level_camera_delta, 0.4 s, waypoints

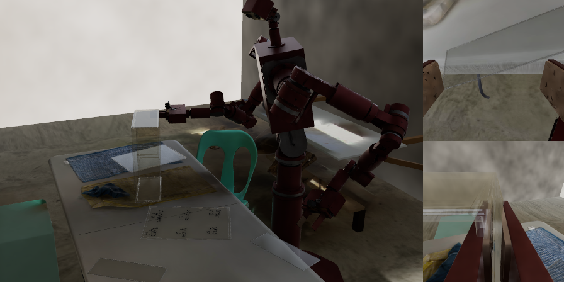R -253 648 2106, -100 1 -8, -8 0 100, 3. L 334 878 1556, -61 54 -58, -51 30 81, 69. Base. Head 22 60. Camera 951, 0 34 94, 100 0 0

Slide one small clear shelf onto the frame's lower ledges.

R500500499500500500497 L507509491476515493492 B500500500 E499499
